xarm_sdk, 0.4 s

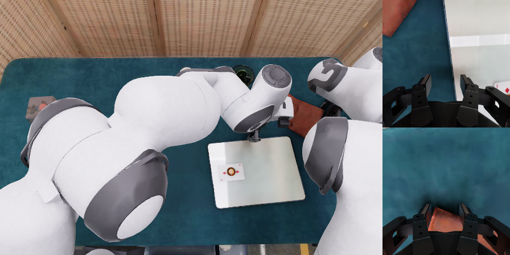R 621 -462 18, 0 0 -100, -100 1 0, 45. L 498 -179 64, 0 -2 -100, -100 -8 0, 46. Camera 147 -22 891, 38 5 -92, 12 -99 -1
right.set_servo_cartesian([621.1, -462.1, 18.0, 179.8, 0.2, -90.3])
right.set_gripper_position(451)
left.set_servo_cartesian([497.8, -179.0, 64.5, 179.8, -1.3, -85.3])
left.set_gripper_position(459)

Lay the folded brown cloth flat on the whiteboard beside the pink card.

right.set_servo_cartesian([620.7, -457.2, 19.2, 179.8, 0.1, -90.3])
right.set_gripper_position(453)
left.set_servo_cartesian([558.2, -202.5, 59.5, 179.7, -1.5, -88.5])
left.set_gripper_position(457)
